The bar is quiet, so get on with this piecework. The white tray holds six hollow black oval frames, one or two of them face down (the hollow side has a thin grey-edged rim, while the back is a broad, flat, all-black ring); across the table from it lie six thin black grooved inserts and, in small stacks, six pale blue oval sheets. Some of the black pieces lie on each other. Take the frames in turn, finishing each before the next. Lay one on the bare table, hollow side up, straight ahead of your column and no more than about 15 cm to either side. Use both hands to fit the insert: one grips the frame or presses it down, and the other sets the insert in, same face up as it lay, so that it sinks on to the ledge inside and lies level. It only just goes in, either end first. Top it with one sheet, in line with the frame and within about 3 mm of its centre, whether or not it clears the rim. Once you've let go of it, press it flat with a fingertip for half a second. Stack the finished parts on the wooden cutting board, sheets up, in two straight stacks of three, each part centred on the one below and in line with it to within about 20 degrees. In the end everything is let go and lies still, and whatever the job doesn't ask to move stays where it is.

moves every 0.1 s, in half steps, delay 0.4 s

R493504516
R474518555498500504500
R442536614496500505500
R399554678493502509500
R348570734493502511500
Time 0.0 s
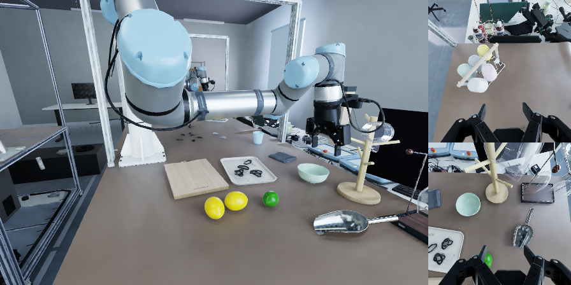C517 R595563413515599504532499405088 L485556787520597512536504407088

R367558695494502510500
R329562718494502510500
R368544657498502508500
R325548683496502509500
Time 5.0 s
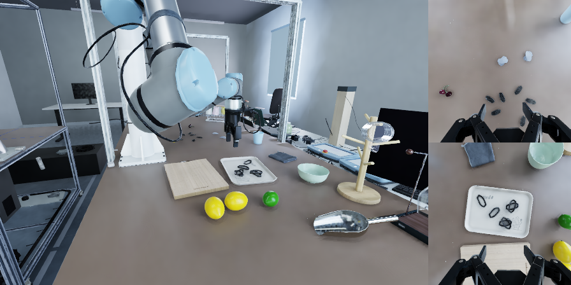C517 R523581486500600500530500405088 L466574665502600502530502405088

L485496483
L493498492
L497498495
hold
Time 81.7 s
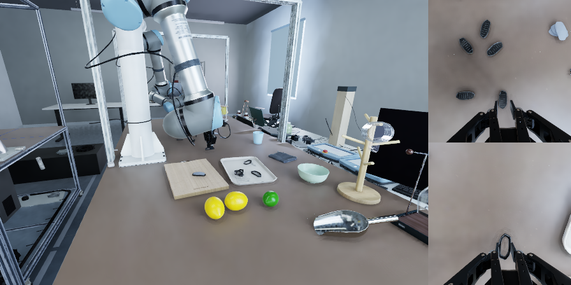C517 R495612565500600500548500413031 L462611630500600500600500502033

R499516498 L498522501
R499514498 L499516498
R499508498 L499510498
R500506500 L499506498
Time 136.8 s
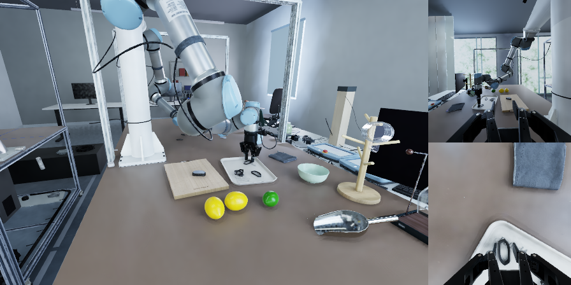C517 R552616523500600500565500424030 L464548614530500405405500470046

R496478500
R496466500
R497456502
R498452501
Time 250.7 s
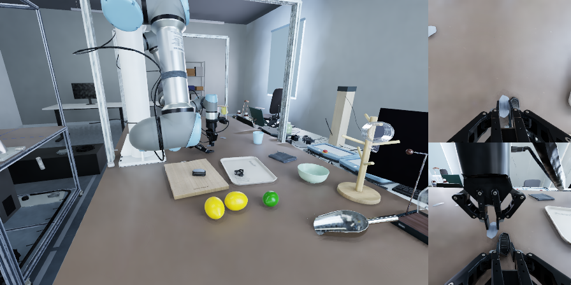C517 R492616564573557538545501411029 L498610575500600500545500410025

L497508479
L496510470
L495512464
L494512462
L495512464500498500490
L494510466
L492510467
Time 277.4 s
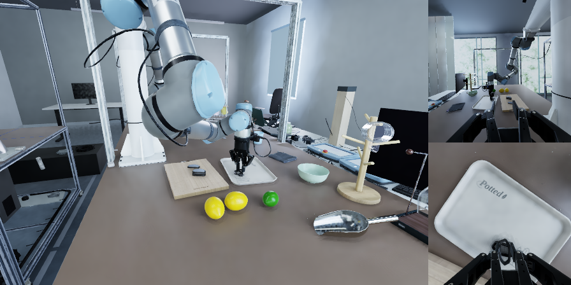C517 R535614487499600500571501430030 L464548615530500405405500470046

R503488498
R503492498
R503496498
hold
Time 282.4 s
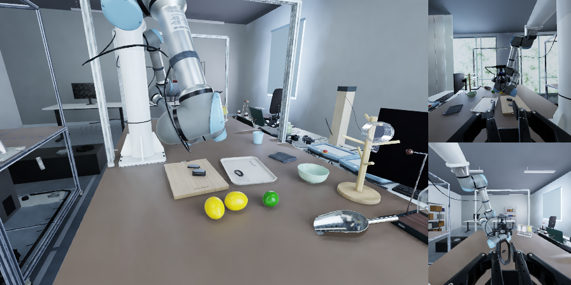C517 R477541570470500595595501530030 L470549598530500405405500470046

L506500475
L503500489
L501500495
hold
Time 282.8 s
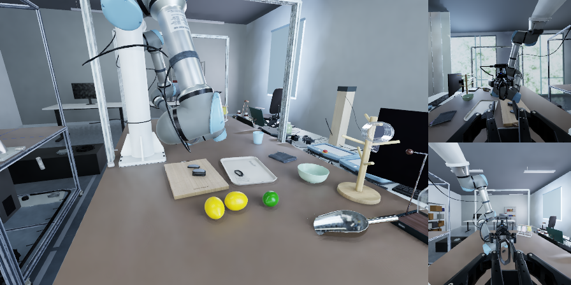C517 R477541570470500595595501530030 L474548582530500405405500470046

hold
hold
hold
hold
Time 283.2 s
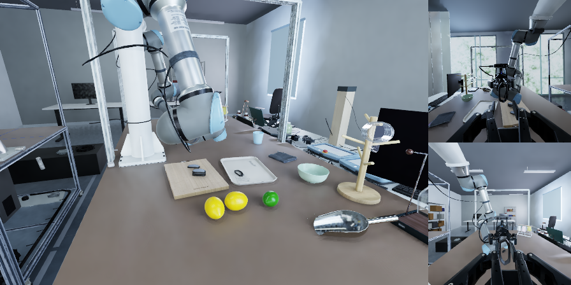C517 R477541570470500595595501530030 L475548580530500405405500470046

L501500495499500503500
L504500486499498505500
L506500478500498507500
L505500474500496507500
L505500474500496507500
L505498474500496507500
L505498476500496507500
L504498479500498507500
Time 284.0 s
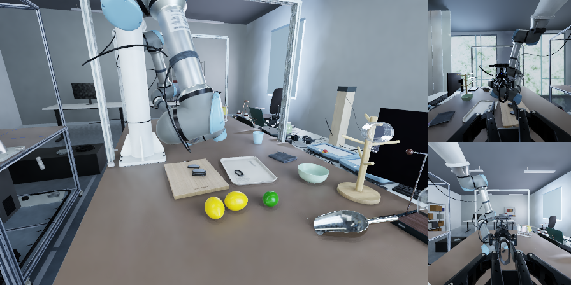C517 R477541570470500595595501530030 L475549579531501405405499469046

L503498482
L504498484
L505498485
L504498486
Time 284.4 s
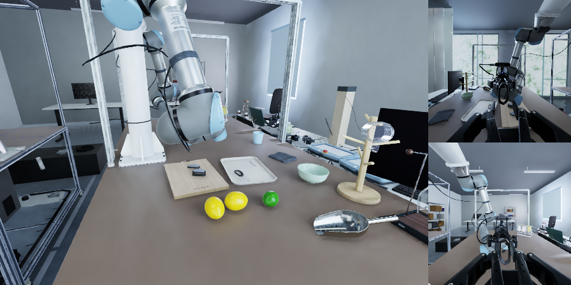C517 R477541570470500595595501530030 L476549575533502405406495467046

L504498486
L505500488
L503500489
L504500491
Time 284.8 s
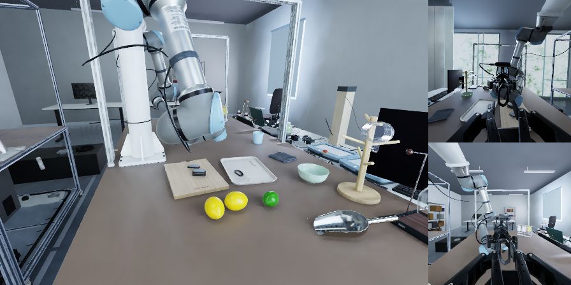C517 R477541570470500595595501530030 L476548574533502405406494467046

L504500491
L504500491
L502500492
L502500492
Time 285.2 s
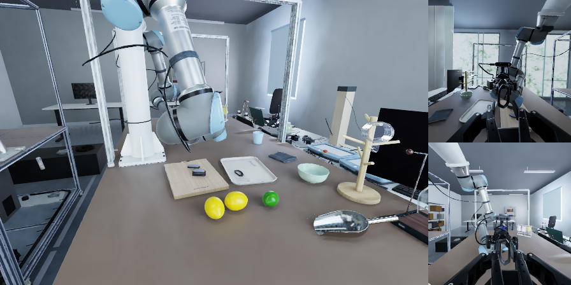C517 R477541570470500595595501530030 L477548572533502405406494467046

L502500492
L502500492
L502500492
L502500492
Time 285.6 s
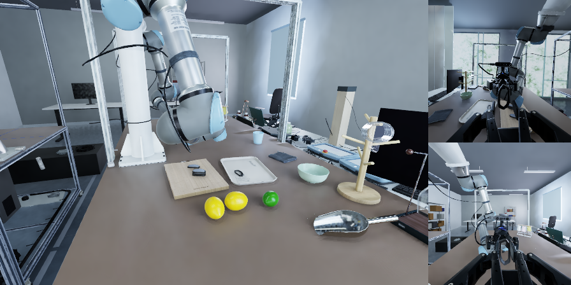C517 R477541570470500595595501530030 L477548571533502405406494467046

L502500492
L503500493
L501500495500500500460
L501500497500500500460
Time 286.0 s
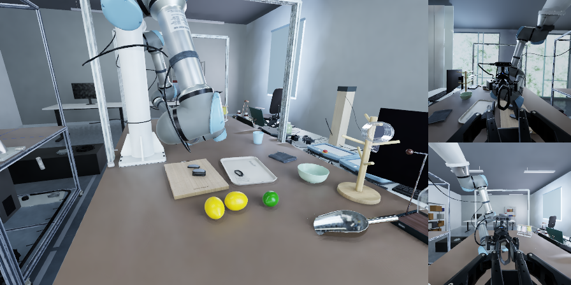C517 R477541570470500595595501530030 L478548570533502405406494467046

L501500497500500500460
hold
L500500500500500500468
L500500500500500500469
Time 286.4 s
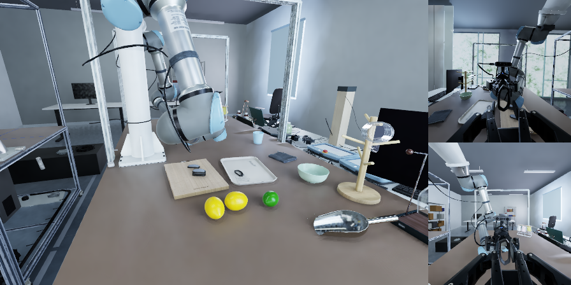C517 R477541570470500595595501530030 L478549570533502405406494467045

L500498500500500500469
hold
hold
hold
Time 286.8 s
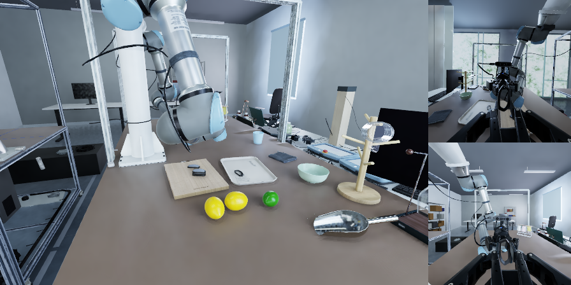C517 R477541570470500595595501530030 L478549570533502406406494467031

R500500500500500500514
R500500500500500500512
R500500500500500500512
R500500500500500500512
R501500490500500500507 L496498509
R504500484 L494498517
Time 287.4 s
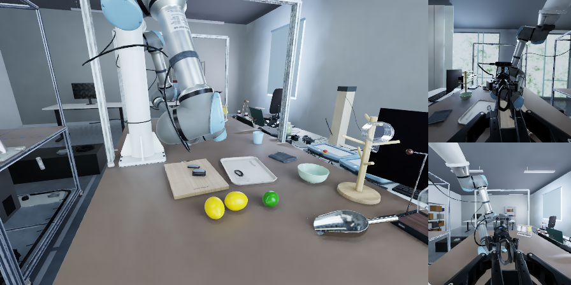C517 R477541570470500595595501530030 L478549570533502406406494467031

R506500475 L491498524
R509500472 L490500529
R510500471 L491498531
R509500472 L492498530
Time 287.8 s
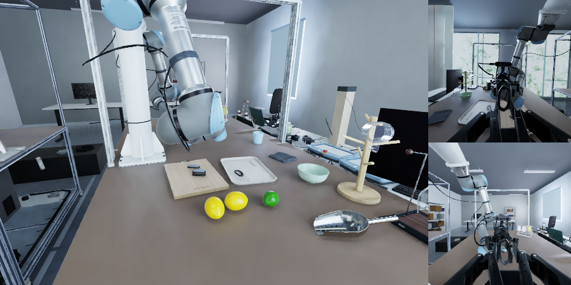C517 R477541570470500595595501530042 L478548570533502406406494467031

R506500475 L492498526
R506500478 L494498525
R507500480 L494498522
R505500481 L496498521
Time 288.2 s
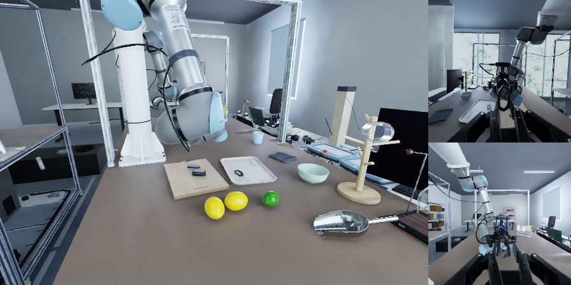C517 R478541567470500596596501530042 L476548573533502405406494467031

R506498483 L495498519
R506498483 L495498519
R505498485 L496498516
R505500485 L496500516
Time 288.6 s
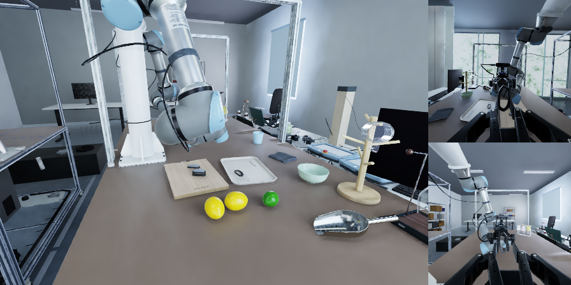C517 R479541565470500596596501530042 L476548575533502405406494467031

R504500486 L498500515
R503500489 L496500514
R503500489 L498498513
R503500489 L498498513
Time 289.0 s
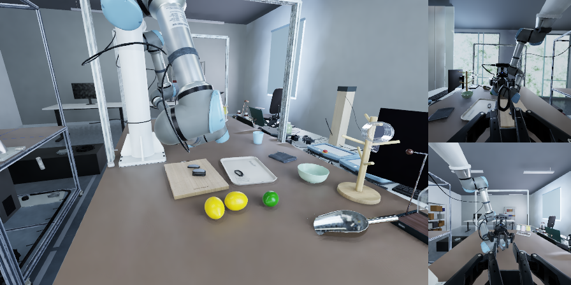C517 R479541563470500596596501530042 L475548577533502405406494467031

R503500489 L498498513
R503498489 L498498513
R504498491 L497498511
R502498492 L497498511
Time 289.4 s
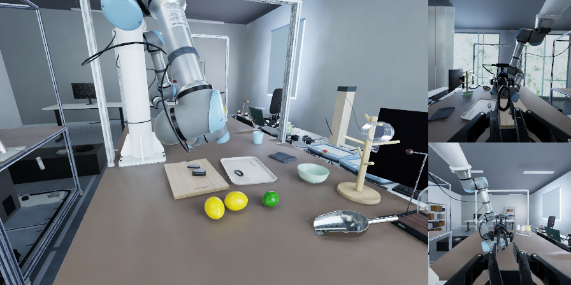C517 R480541561470500596596501530042 L475548578533502405406494467031

R502500492 L497498511
R502500492 L497498511
R504500491 L498498513
R502500492 L499498510
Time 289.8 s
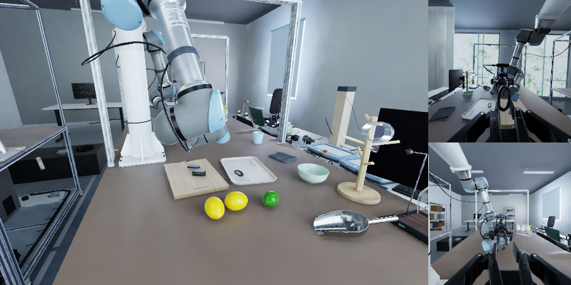C517 R480541560470500596596501530042 L474548579533502405406494467031

R503498493 L501498509
R501498495 L500498507
L500500504
L500500504
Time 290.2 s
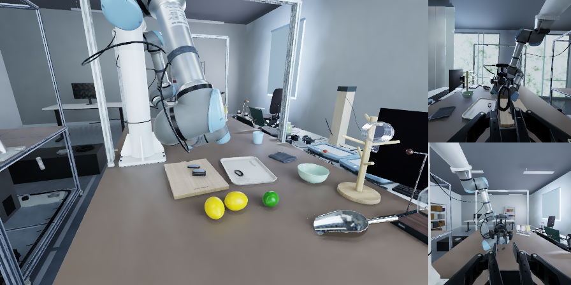C517 R480541560470500596596501530042 L474548580533502405406494467031

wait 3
R500504504498502501500
R504512514494506506500
R509528532488514514500
R515548549478522522500
R523570566470532532500
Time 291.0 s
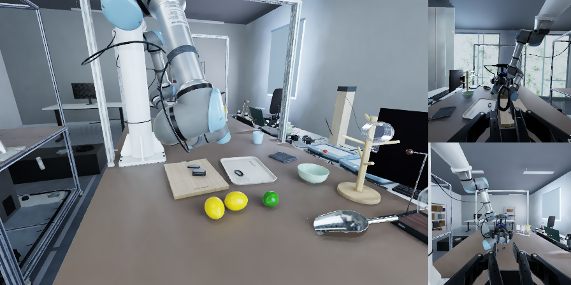C517 R481541559470500595595501530042 L474548581533502405406494467031

R527594577462542539500
R531618584457550544500
R530642582451560547500
R529664573447566548500
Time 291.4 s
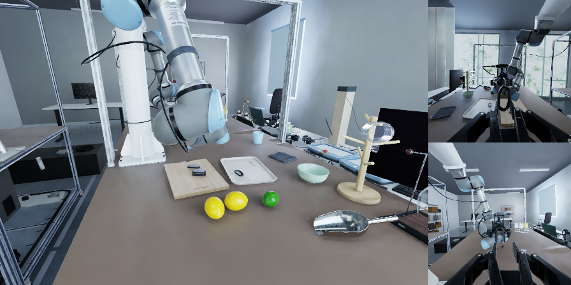C517 R482543562475503597597507525042 L474548581533502406406494467031

R525682557443574545500
R520694537442578539500
R511698514441580530500
R504696491443582522500
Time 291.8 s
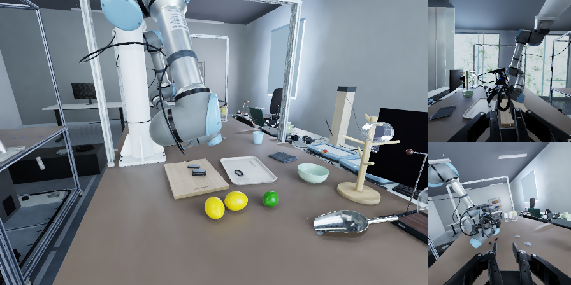C517 R486559573496520598596529498042 L474548581533502406406494467031

R495684468444580512500
R486666448448576503500
R477642434452572494500
R471616427458564483500
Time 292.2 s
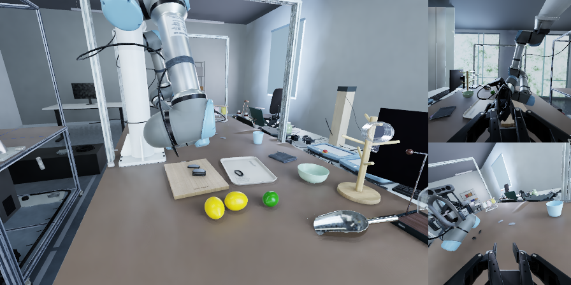C517 R489582577521544587583539460042 L474548581533502406406494467031

R464590424462556476500
R461566426469548472500
R459544434473538470500
R459526443480530470500
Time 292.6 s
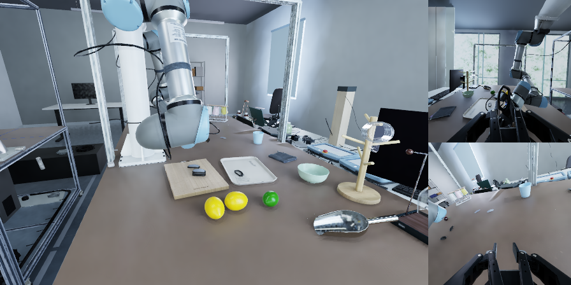C517 R488602571545561565564528429042 L474548581533502406406494467031

R461512453484522472500
R468504466488516477500
R474500476492510482500
R482498485495506487500
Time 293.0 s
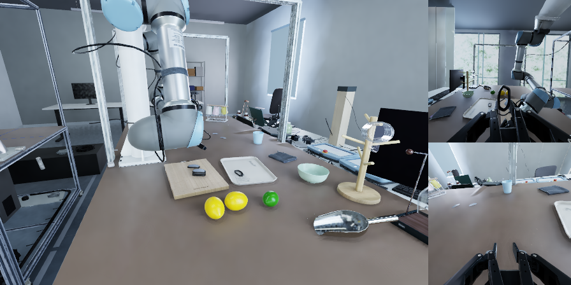C517 R484610562563563546551511415042 L474548581533502406406494467031

R487498494498502492500
R492498498
R494500501
R494500501
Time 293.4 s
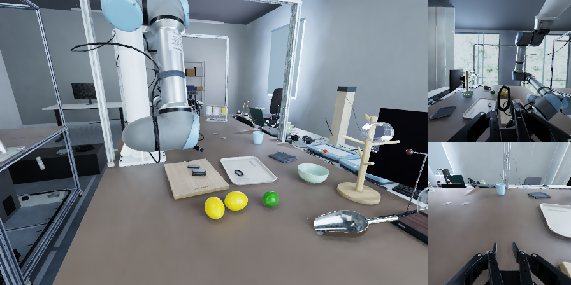C517 R481611558572558538546502411042 L474548581533502406406494467031

R496500500
R496502500
hold
L502502499
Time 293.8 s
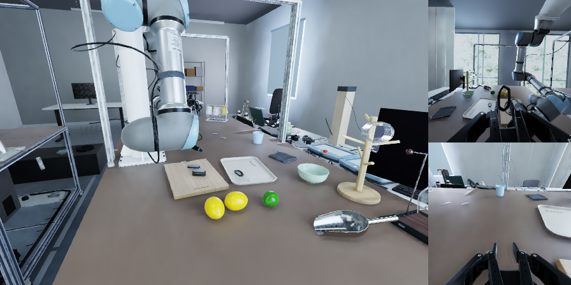C517 R480610557573557538546501411042 L474548581533502406406494467031

L508508493503498505490
L518518483504496511490
L529532471509494520490
L543544458513490530490
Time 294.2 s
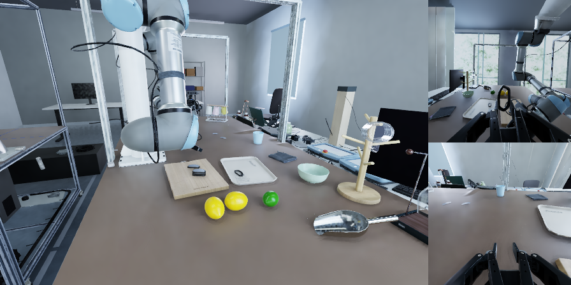C517 R479611557573557538546501411042 L474548581533502405406494467031

L553560448515488537490
L562574440520484546490
L570588433523482554490
L575598430526478559490
L577608429527474565490
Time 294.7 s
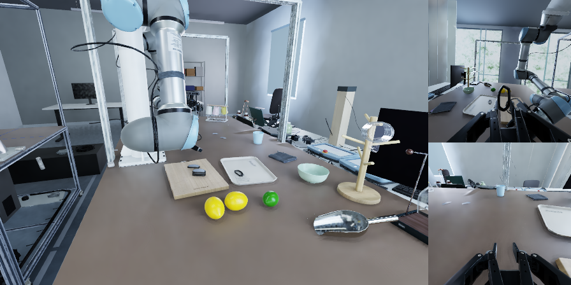C517 R479611557573557538546501411042 L478552577535509407407487464031

L575618430530470570490
L572624434532464574490
L568630439535460575490
L563632446536456576490
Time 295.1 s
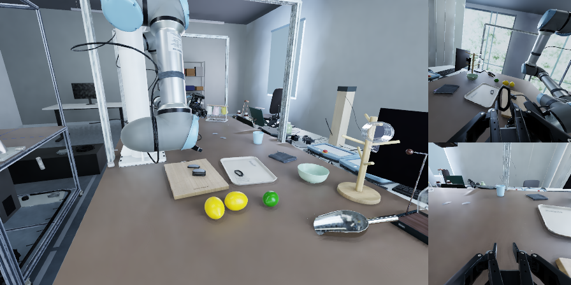C517 R479611557573557538546501411042 L485561570538523410414473457031

L554632454538452575490
L544630465538450575490
L534624475539446574490
L523618484541444573490
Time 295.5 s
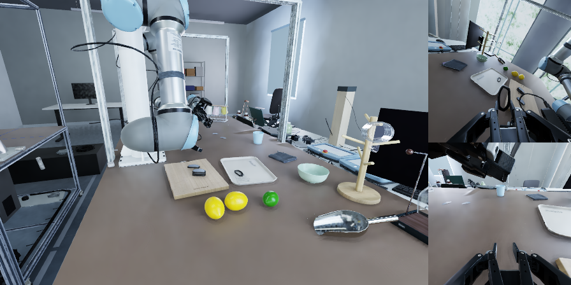C517 R479611557573557538546501411042 L494575561539546420432456442031

L513608495544442570490
L504598502543440565490
L493586511543440561490
L484574516544442555490
